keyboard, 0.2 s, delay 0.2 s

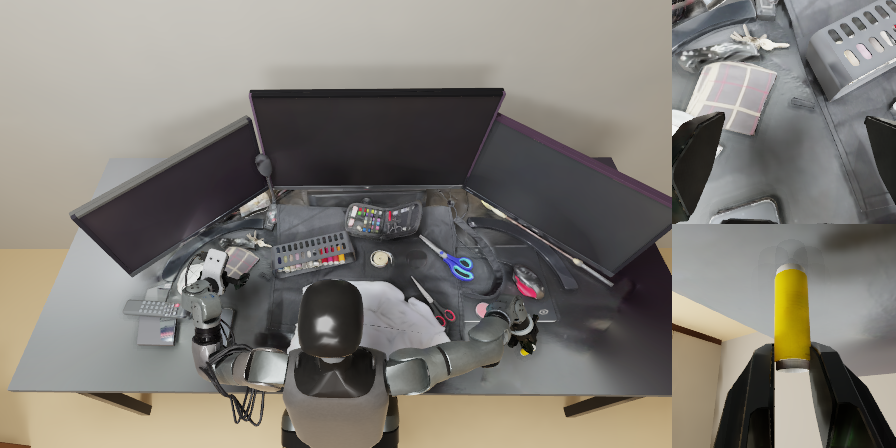R 510 1061 304, 51 77 -38, 60 0 80, 16. L -291 959 485, 29 63 72, 94 -4 -34, 82. Camera 1130, -1 83 55, 100 1 0

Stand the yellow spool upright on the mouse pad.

R> f6 s1 x16
